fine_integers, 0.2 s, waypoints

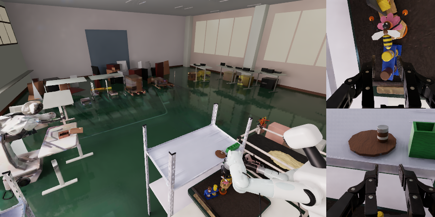R 610 -90 299, 96 22 -16, 23 -97 4, 31. L 498 158 301, 30 -32 -90, -94 8 -34, 33. Camera -117 1122 1421, 79 -45 -42, -49 -87 0
61001,-9028,29914,-22807,-2978,-19579,3069,49825,15763,30099,-20004,23003,-6974,3306

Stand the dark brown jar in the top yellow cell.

64686,-7496,33367,-22609,-2905,-19741,2986,49825,15763,30099,-20004,23003,-6974,3316
